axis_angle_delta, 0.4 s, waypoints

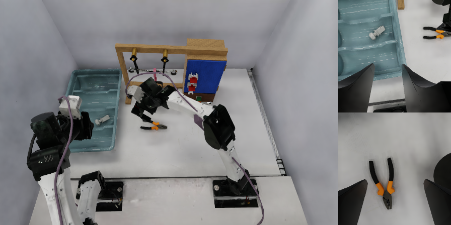R 361 105 120, 28 55 -79, 94 -33 10, 92. L 190 312 294, 86 -10 -50, -12 -99 0, 46. Camera -167 10 942, 53 -2 -85, -2 -100 1

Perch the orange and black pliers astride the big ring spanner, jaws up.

right position: -2.8 -0.7 -3.7; rotation: -0.47 0.62 0.63 14.7; gripper: 9.3
left position: 0.0 0.0 0.0; rotation: -0.09 0.54 -0.84 0.1; gripper: 4.7
